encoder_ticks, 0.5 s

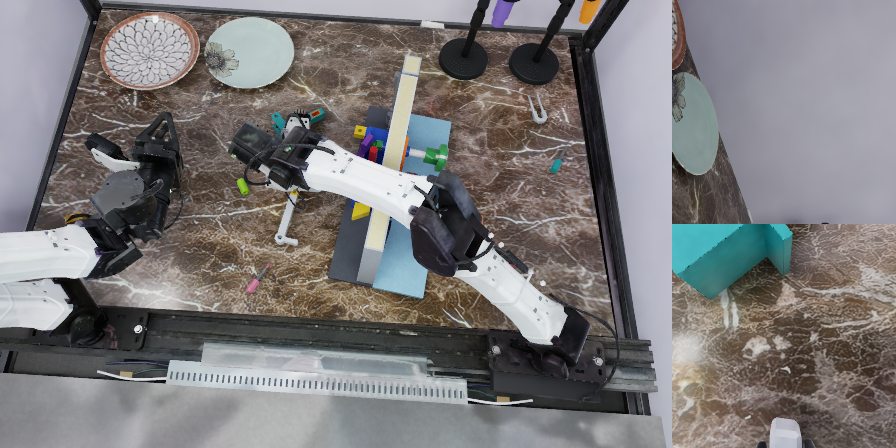R joints 66 150 137 -63 28 61, 322 58 43, 50 -3 -86, -4 -100 1, 14. L joints -46 69 15 53 -47 -80, 302 266 211, 100 1 -1, 1 -17 99, 28. Camera -156 -26 926, 39 1 -92, 6 -100 2
2800,3756,3608,1332,2361,2741,14,1524,2829,2223,2655,1516,1135,28

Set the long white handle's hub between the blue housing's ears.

2787,3617,3573,1387,2334,2716,0,1486,2803,2251,2569,1544,1289,27
